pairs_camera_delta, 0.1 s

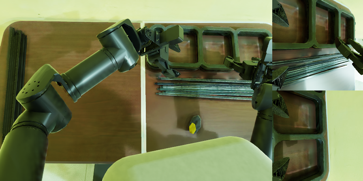R 413 -134 868, 4 -47 88, 100 5 -2, 92. L 177 -107 859, 71 24 66, -5 96 -29, 92. Camera 846, 0 -29 -96

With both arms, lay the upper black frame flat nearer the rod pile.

R: position x=-1 y=+1 z=+4 rotation rx=+0.1 ry=-0.1 rz=-0.4 grip=-40 | L: position x=-1 y=+1 z=+3 rotation rx=+0.0 ry=+0.0 rz=+0.0 grip=-40
